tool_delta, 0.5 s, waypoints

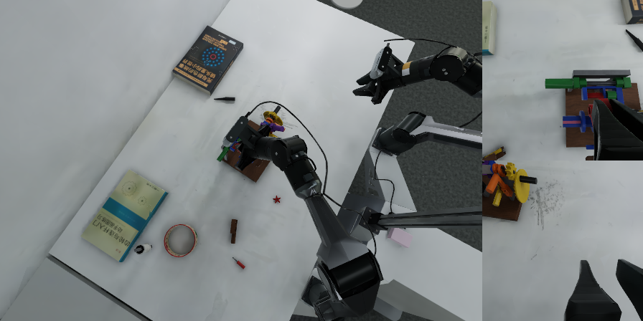R 364 674 416, -53 82 23, 40 1 92, 33. L -2 684 227, -47 82 32, 56 1 83, 10. Camera 876, 0 97 26, 100 0 0

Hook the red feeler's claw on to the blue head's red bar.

R500500500 L501501505501500500490
